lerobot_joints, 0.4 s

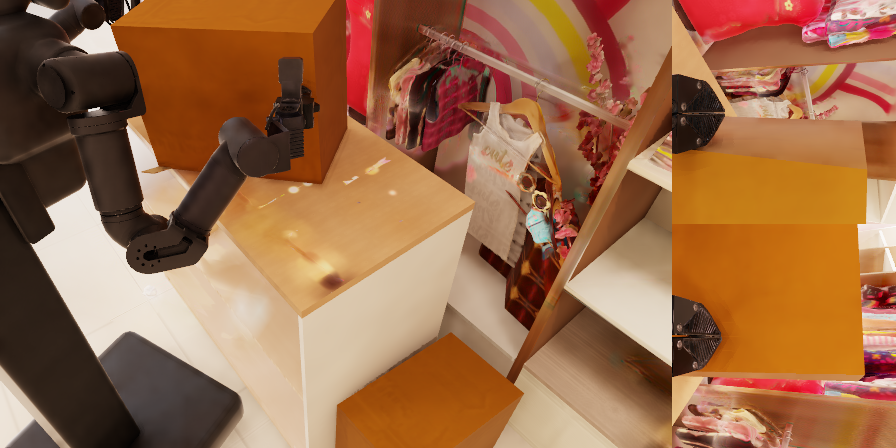R joints 11 -16 -47 -137 -19 49 61, 423 -368 850, 86 46 -22, 48 -88 0, 0. L joints -36 33 -15 -93 29 30 -58, 587 101 841, 37 -91 -21, -93 -37 -1, 0. Camera -455 -975 1457, 62 36 -70, 51 -86 2
{"right_j1.pos": 10.8, "right_j2.pos": -16.4, "right_j3.pos": -47.1, "right_j4.pos": -137.4, "right_j5.pos": -18.9, "right_j6.pos": 49.4, "right_j7.pos": 60.7, "right_grip.pos": 0, "left_j1.pos": -36.2, "left_j2.pos": 33.1, "left_j3.pos": -14.9, "left_j4.pos": -92.5, "left_j5.pos": 28.6, "left_j6.pos": 30.0, "left_j7.pos": -58.0, "left_grip.pos": 0}

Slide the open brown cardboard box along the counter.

{"right_j1.pos": 5.0, "right_j2.pos": -21.6, "right_j3.pos": -42.1, "right_j4.pos": -129.6, "right_j5.pos": -18.6, "right_j6.pos": 48.7, "right_j7.pos": 57.1, "right_grip.pos": 0, "left_j1.pos": -25.4, "left_j2.pos": 35.8, "left_j3.pos": -9.2, "left_j4.pos": -107.3, "left_j5.pos": 32.1, "left_j6.pos": 35.7, "left_j7.pos": -49.3, "left_grip.pos": 0}
